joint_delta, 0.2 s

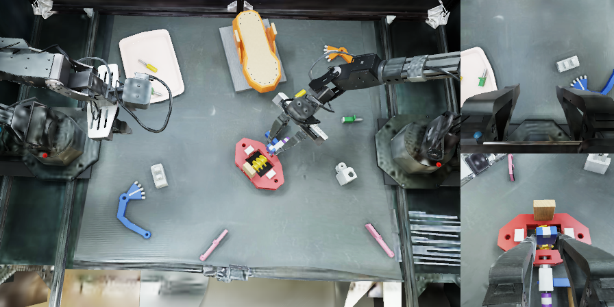R joints -23 0 45 84 51 -128, -25 -83 108, -58 63 -51, 73 68 1, 21. L joints -1 -38 38 1 69 -2, 3 241 199, 0 -32 -95, -100 1 0, 45. Camera -284 22 937, 28 0 -96, 2 -100 1

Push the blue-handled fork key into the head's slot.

R494516508518501482479 L500500500500500500501
